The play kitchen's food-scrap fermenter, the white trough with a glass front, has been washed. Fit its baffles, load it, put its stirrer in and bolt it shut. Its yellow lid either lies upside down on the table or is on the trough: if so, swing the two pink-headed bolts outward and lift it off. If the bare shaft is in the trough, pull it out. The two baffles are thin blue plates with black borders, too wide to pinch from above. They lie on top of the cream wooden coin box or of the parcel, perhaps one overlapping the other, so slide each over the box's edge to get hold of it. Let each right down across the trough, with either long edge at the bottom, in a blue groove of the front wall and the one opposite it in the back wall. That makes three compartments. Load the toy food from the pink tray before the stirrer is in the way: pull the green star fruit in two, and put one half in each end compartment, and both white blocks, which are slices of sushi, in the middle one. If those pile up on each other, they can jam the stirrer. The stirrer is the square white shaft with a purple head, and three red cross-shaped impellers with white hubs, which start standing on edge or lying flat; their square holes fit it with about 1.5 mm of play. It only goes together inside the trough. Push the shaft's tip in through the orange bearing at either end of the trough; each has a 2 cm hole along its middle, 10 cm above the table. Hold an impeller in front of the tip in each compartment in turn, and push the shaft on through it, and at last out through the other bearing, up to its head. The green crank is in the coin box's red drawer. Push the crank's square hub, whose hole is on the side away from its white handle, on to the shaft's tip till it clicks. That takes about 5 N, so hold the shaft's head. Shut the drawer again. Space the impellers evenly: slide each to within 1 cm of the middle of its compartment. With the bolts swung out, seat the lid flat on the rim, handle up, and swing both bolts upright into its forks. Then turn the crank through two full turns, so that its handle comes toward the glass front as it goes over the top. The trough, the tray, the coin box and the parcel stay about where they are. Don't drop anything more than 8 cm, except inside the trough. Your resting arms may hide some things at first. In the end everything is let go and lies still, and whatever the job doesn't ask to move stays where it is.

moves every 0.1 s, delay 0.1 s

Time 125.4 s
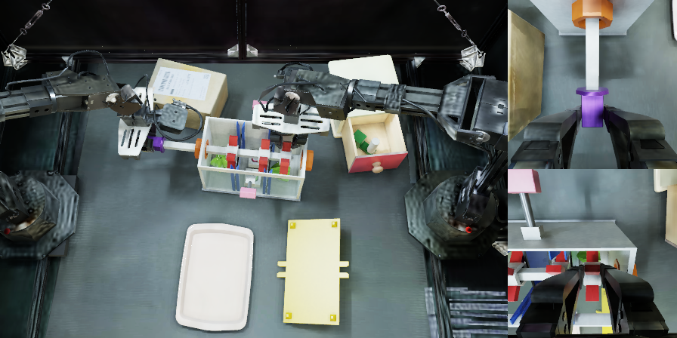C568 R515739358499600499401499512018 L442745360521598499512499599024

L510500499
L510499499
L509499500
L510499499
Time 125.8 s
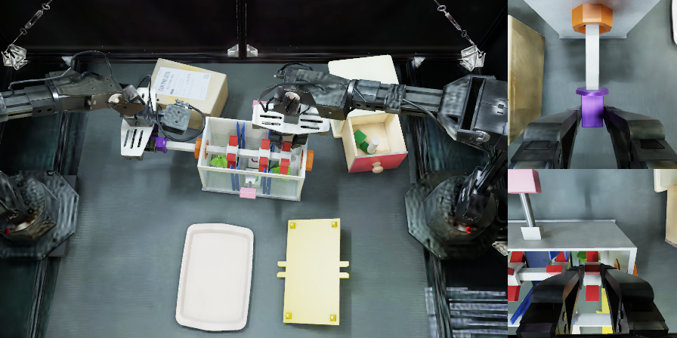C568 R515739358499600499401499512018 L443745360521598499512499599024

L510499499
L509499499
L509499500
L510500500
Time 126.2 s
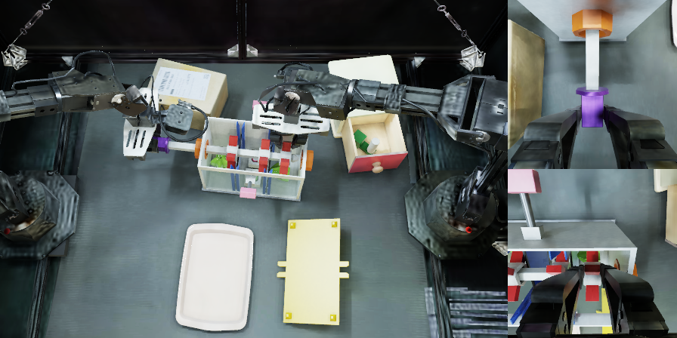C568 R515739358499600499401499512018 L444745360521598499512499599024

L510500499
L510500500
L508500499
L506501500
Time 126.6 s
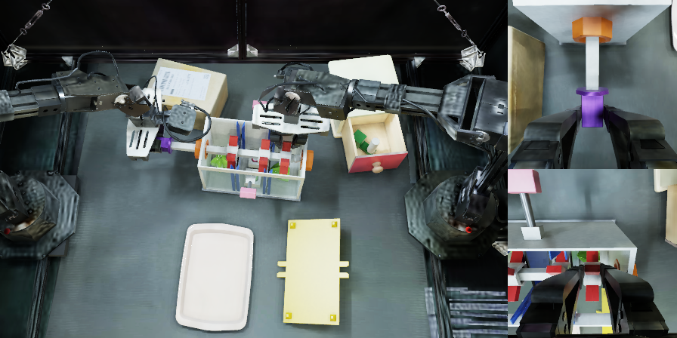C568 R515739358499600499401499512018 L446745360521598499512499599024

L506500500
L505501500
L504500500
L504501500
L503500500
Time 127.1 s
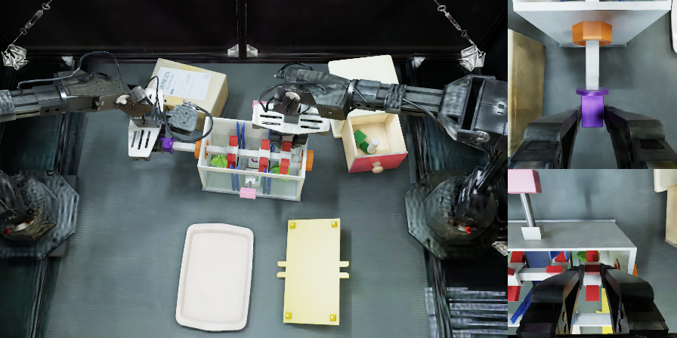C568 R515739358499600499401499512018 L447745360521598499512499599024

L502500500
hold
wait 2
R500500501500500501514 L500500501500500501507
R500500500500500500509
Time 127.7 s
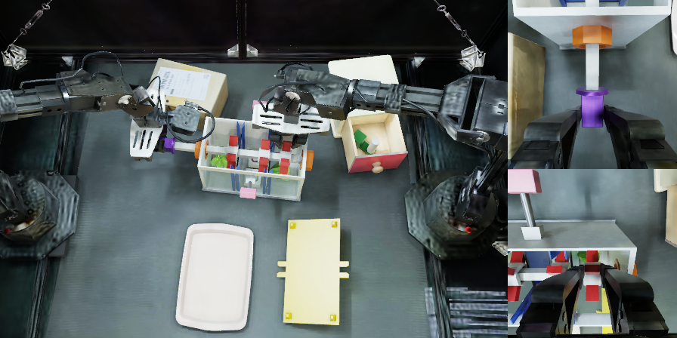C568 R515739358499600499401499512019 L448745360521598499512499599024

R500500500500500500507 L505500499500500499500
L508501498
L513501497
L515500497
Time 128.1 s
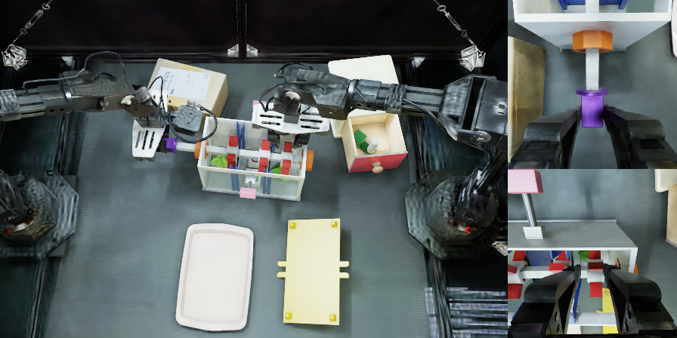C568 R515739358498600499401498512027 L449745360521598499512499599024

L511499498
L505499499
hold
hold
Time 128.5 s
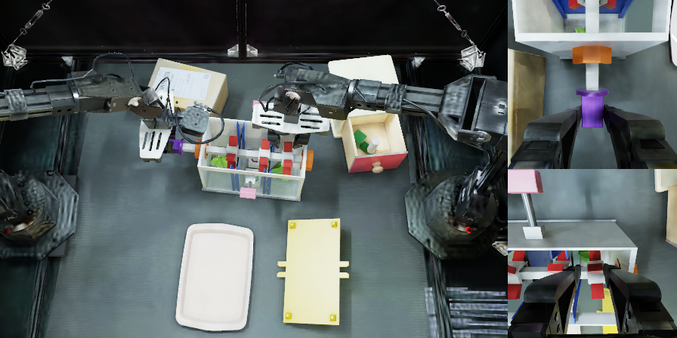C568 R515739358498600499401499512027 L452745359522598499512499599024

hold
L505499499500500499490
L509500498
L514500498
L516499497
L516499497
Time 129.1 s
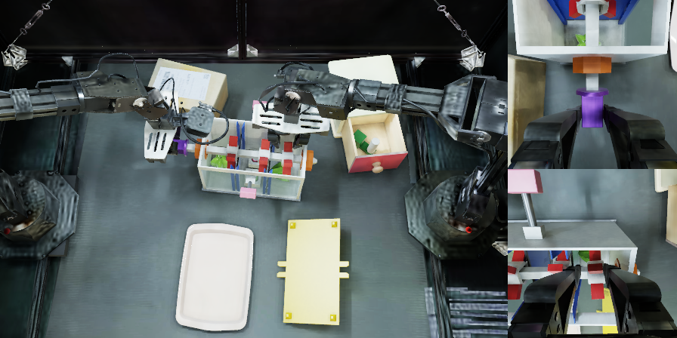C568 R515739358498600499401499512027 L455745359522597499512499599024

L515499498
R500483500 L510499499500500500516
R500466499 L504500499500500500516
R506458501500498500500 L501500500500500500512
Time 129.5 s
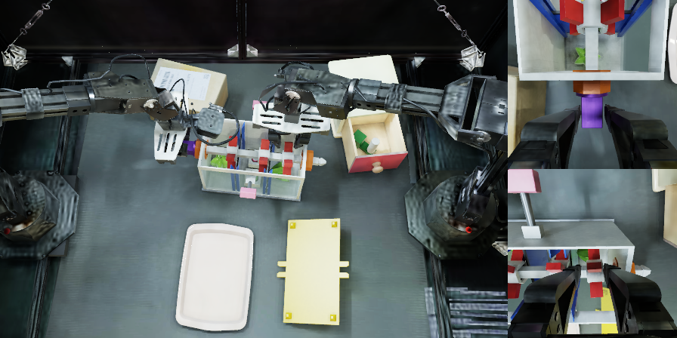C568 R515737358500600498401500512027 L460745358523597499512498599033

R512458502500495501500 L499501501
R531474506500489501500 L496485502500500501500
R547487510499484500500 L493470503500502501500
R563504512498480499500 L501453503501516503491
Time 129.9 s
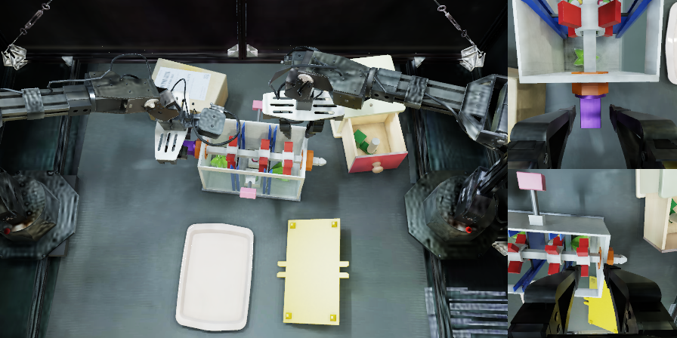C568 R522726359500600498400500501027 L460743358522598498513499599039

R570514511497478499500 L510444504503529505491
R573521511497478499500 L519455504504540508495
R573523511497479499500 L525471502503546510500
R567526510497480499500 L527488500502549511500
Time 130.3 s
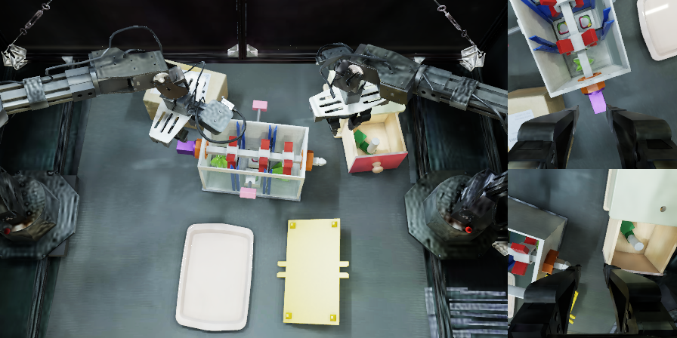C568 R546730363502600496404501471027 L465727359513599495550498587031

R562527509496482500500 L528497500500549510500
R541530505497488500500 L528503501498549510500
R523532502498495500500 L529505501497549510500
R508523499 L527505502496546510500
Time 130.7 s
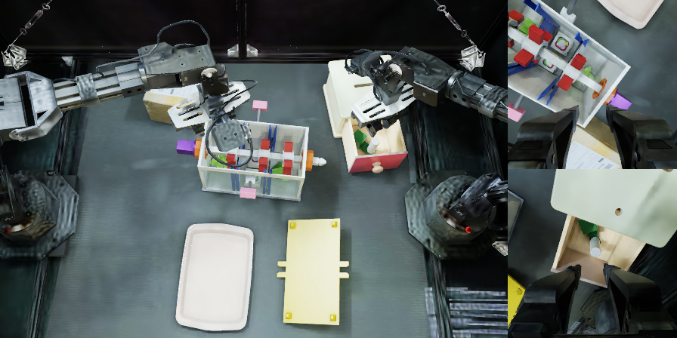C568 R565739367503600494412499452027 L476726360496600491592507539031

R503513499 L525505502495543509500
R502507499 L516509501496530507500
R502506499 L509513501497518505500
R502505499 L503508501498508502500
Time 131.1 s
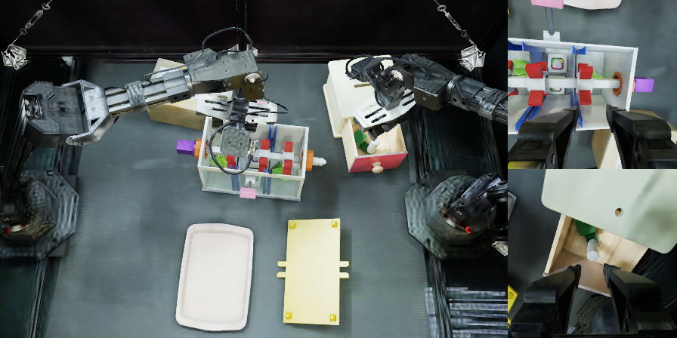C568 R566742367502600494413499451027 L485730360482598491598518492031

R501504499 L500502501499503501500
R500502499 L498496501
L498496501
L498496501
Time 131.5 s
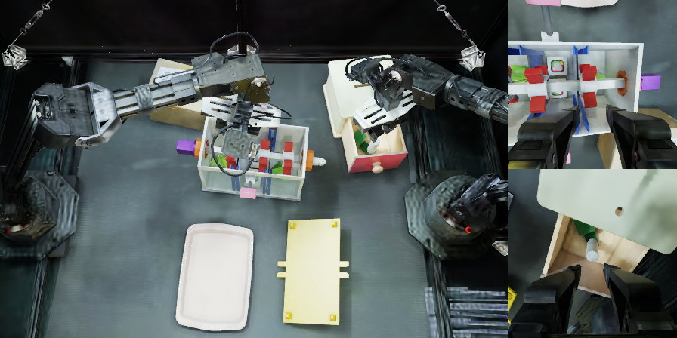C568 R566743367503600493413499451027 L486732361480598491597519488031

L497495501
L498497501
L498497501
L498497500
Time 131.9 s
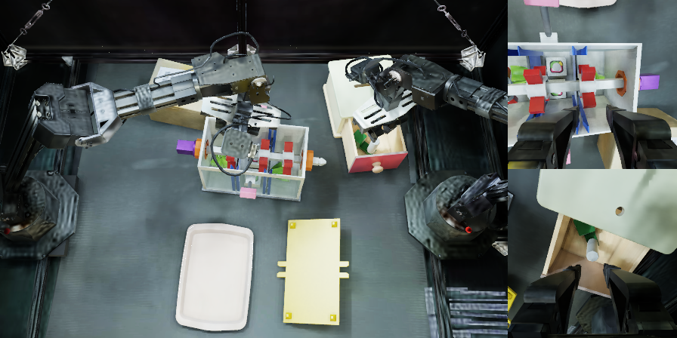C568 R566743367503600492413499451027 L486732360479597491597519487031

L498497500
L499497500
L499497500
L499497500
L499498500
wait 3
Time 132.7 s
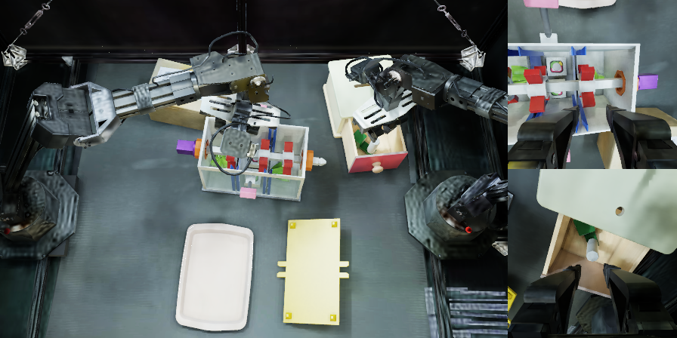C568 R566743367503600492413499451027 L485732360480598491597519487031

hold
R500512500 L500507501
R500522501 L500515501
R501530499 L501521500
R502531498 L501523501
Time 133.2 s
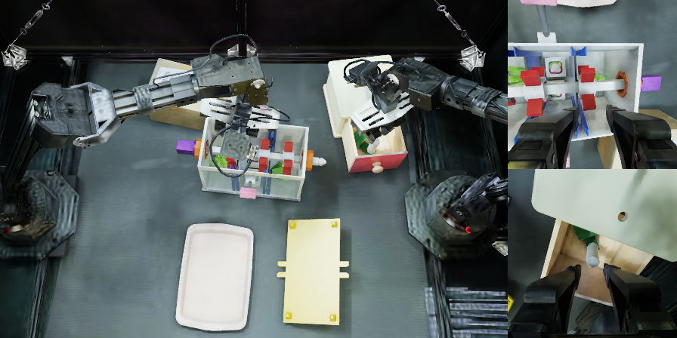C568 R566747367503600493413499451027 L485735360480597491597519487031

R502520498 L501522500
R502510498 L500521501
R502504497 L500515501
R502502498 L500509501
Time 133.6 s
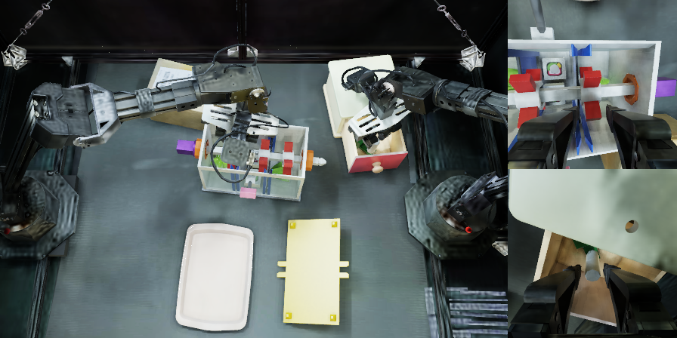C568 R566753367503600493413499452027 L485741360480598491597519487031

R502502497499500499483 L494505501
R501501498499500499483 L488504503
R501501498500500499490 L486501503
R501501498500500499491 L485500505
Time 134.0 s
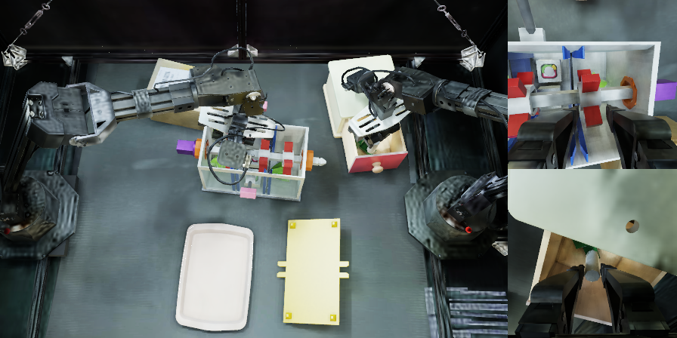C568 R566753367503600493413499451019 L483743360480597491597519487031

R501501498500500500492 L490501504
R501501498499500500492 L495501502
R501497499500504500490 L499491502
R501494499500509500490 L501479501
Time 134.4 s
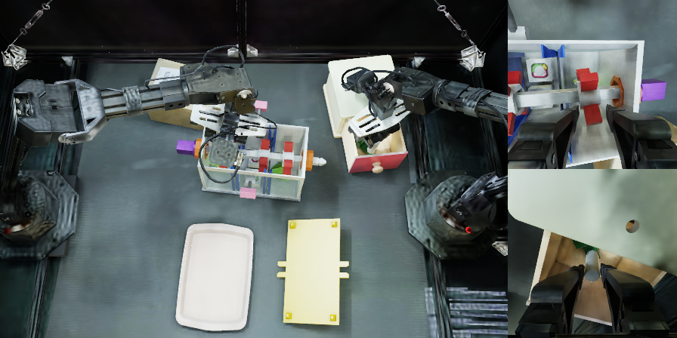C568 R566753367503600493412499452019 L479742361480597491597519487031

R500495498500516500490 L502468502
R499496499501521500490 L505460502
R499497500502524501490 L509467501
R499497500502524501490 L513475500500499497500
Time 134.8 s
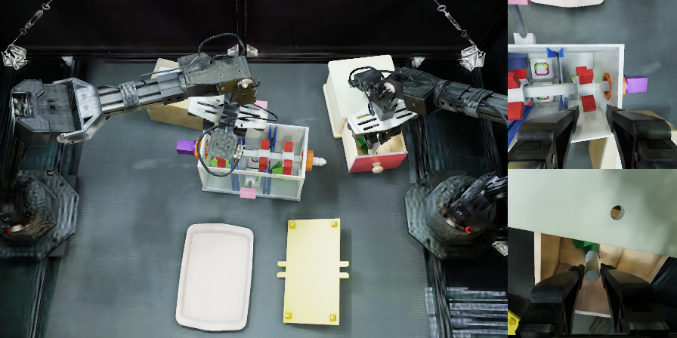C568 R566753366503600491405500470019 L479732361479597491597520487031

R499497501501524502490 L529488497499499493500
R499497501501524502490 L543500494498499490500
R499497502501524501490 L553508492498498488500
R499497501501523501490 L557510490498499487500
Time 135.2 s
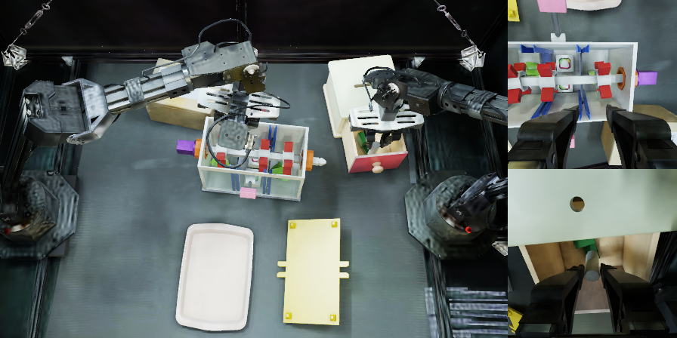C568 R566753365500600491400500500019 L489726361489599490599510488031

R499500502502517501490 L543515492499499491500
R499504502502512501490 L527521494499499495500
R499503502501507501490 L514517496
R501502501500503500490 L508512498
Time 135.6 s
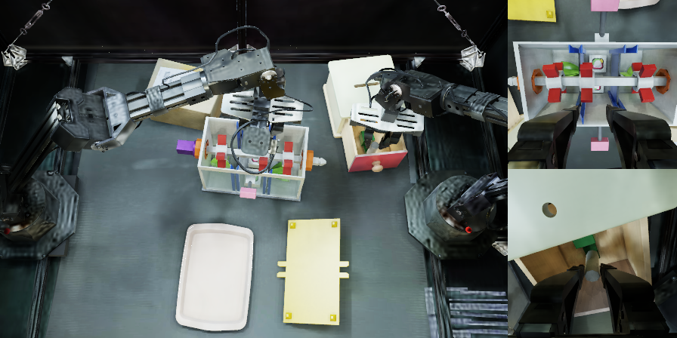C568 R566753365498600492402499519019 L502729359499599490599499489031

R501501501500502500514 L505510497
R501501501500501500513 L504510497
R501501500500501500509 L503509497
L504507498
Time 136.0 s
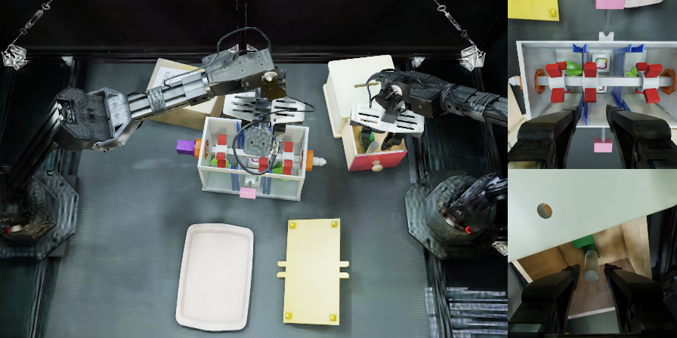C568 R566754365498600492402499521030 L502730359500599489599499489031

R500487503504500498505 L503506498
R500475504507498496505 L502502498
R497473510523489493500
R494478515537482490500
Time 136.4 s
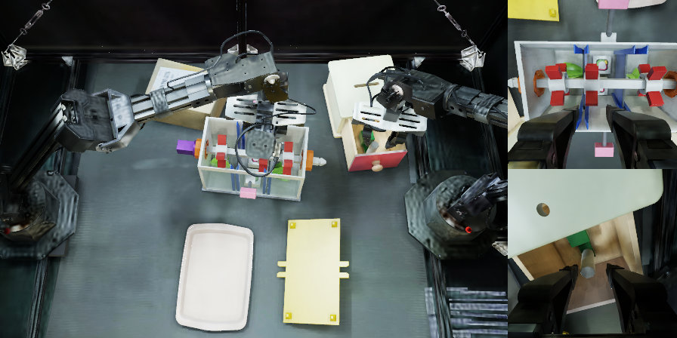C568 R568750365502600498402503521034 L503731359499599489599499489031

R492483517543476495500
R493485516543473501500
R496492515533477505500
R496498512523482505500
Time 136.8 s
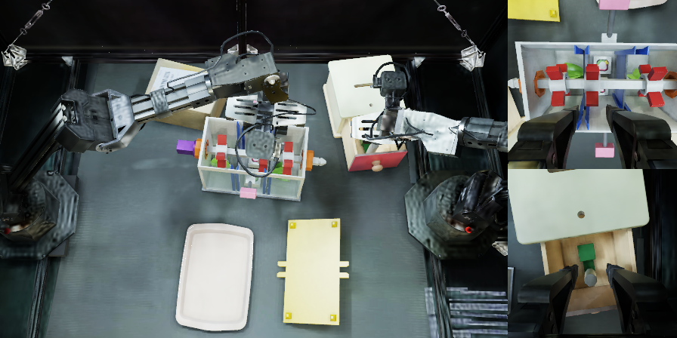C568 R566745370501590544400502499034 L503731359499599489599499489031

R497501508512489503500
R497500503505494501500
R497498501502497500500
R497498500
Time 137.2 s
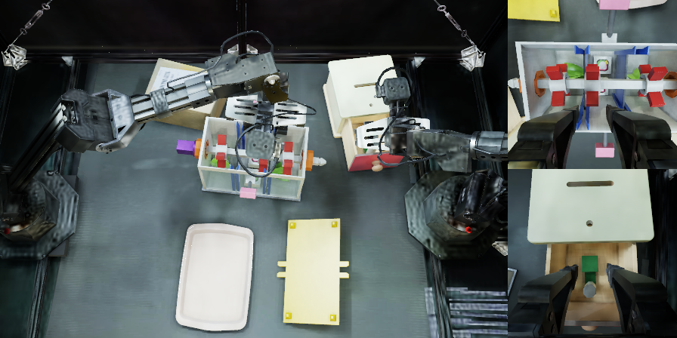C568 R566746372492583556401499487034 L503731359500599489599499489031

R498498500
R498498500
R498499500
hold
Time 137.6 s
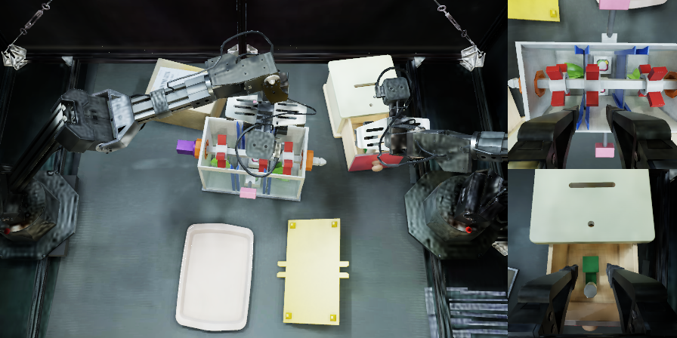C568 R565745372491582556401499486034 L503731359500599489599499489031

hold
hold
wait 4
R498510502500499500500 L500508500
R497521503500498500500 L500516500
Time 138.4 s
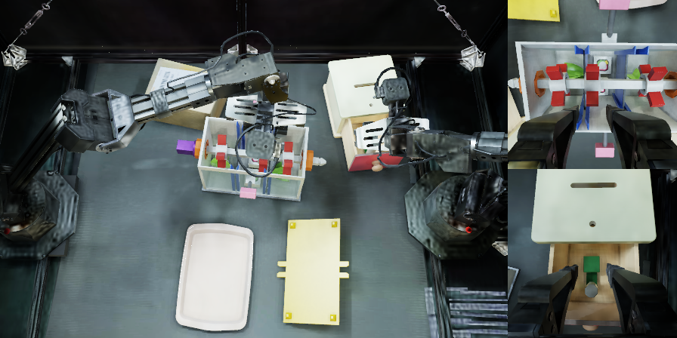C568 R565746372491582557401498486034 L503732359500599489599499489031

R498529505 L500522500
R501532507 L499522500
R503530508 L498520500
R504528507 L498518500
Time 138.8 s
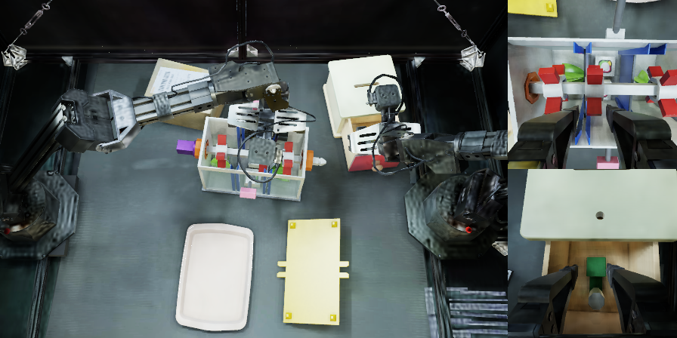C568 R563755374489582556401498484034 L504740359499599489600500490031

R504518505 L498509499
R504512499
R505511495497500498500 L493495501
R505511494497501499500 L487495501
